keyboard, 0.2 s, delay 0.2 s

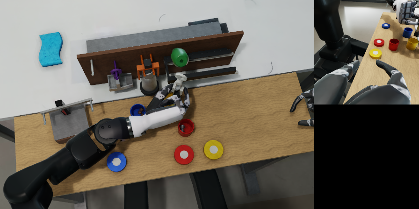R 356 841 242, -84 34 -43, -44 4 90, 29, tips 7 96 172, 8 143 187, -6 95 121, -25 98 124, -43 98 120. L 57 878 332, 26 11 96, 96 4 -27, 28, tips 4 114 163, 5 167 168, 14 112 108, 34 115 106, 51 120 104. Camera 1021, 0 95 31, 100 0 0

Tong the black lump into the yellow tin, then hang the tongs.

R> z5 L> a4 f6 w1 x9
